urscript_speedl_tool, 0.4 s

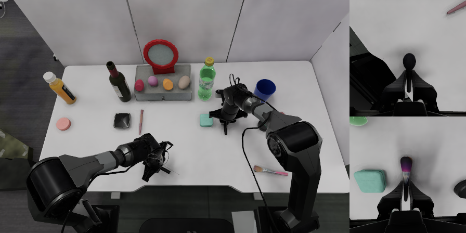R 170 837 371, -1 100 -1, 100 1 -2, 14. L -104 805 185, -1 100 -1, 47 1 89, 14. Camera 854, -4 90 43, 100 5 0

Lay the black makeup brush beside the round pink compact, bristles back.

speedl(in_tool([0.001, -0.001, 0.000, 0.00, 0.00, 0.00]), a=5) # right
rq_move(230) # right
speedl(in_tool([0.000, 0.000, 0.003, 0.00, 0.00, 0.00]), a=5) # left
rq_move(233) # left
